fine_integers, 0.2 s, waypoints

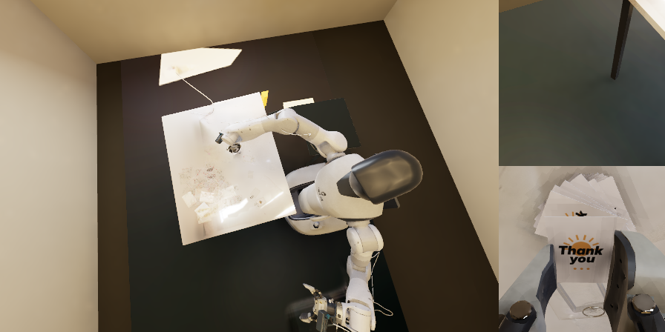R 524 -406 56, 0 0 -100, -68 -73 0, 28. L 351 449 322, 89 -36 -27, -37 -93 1, 126. Camera 505 16 1307, -4 -22 -97, -98 18 0
52351,-40630,5616,29239,-11443,-63,2833,35112,44883,32163,22926,-4328,17335,12620

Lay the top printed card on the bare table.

52601,-40780,6537,29151,-11572,89,1666,35112,44883,32163,22926,-4328,17335,12620
